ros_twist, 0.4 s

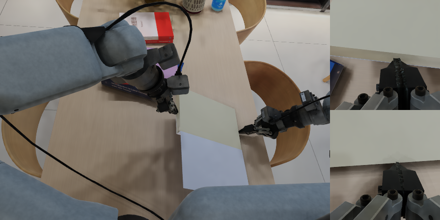R 356 -144 12, 9 68 -73, 99 -14 -1, 0. L 369 87 121, 6 -45 -89, -99 -11 -1, 0. Camera 11 199 718, 52 -12 -85, -6 -99 10

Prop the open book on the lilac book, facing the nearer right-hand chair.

right_twist: {linear: {x: 0.047, y: -0.003, z: 0.005}, angular: {x: 0.04, y: -0.01, z: 0.01}}
right_gripper: {position: 0.000}
left_twist: {linear: {x: 0.047, y: -0.009, z: 0.010}, angular: {x: 0.01, y: -0.01, z: 0.01}}
left_gripper: {position: 0.000}
